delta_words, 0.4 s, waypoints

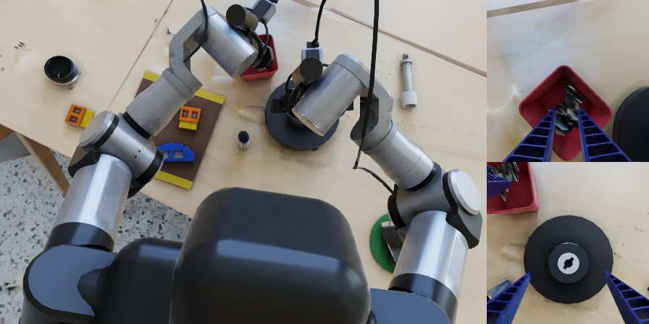R 142 881 325, -1 94 35, 100 0 4, 103. L 33 913 473, 29 87 41, 83 -1 -56, 31. Camera 983, 0 98 22, 100 0 0

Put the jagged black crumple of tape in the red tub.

R right 0 tipaway 0 L left 2 down 16 away 1 tipaway 0 close 2
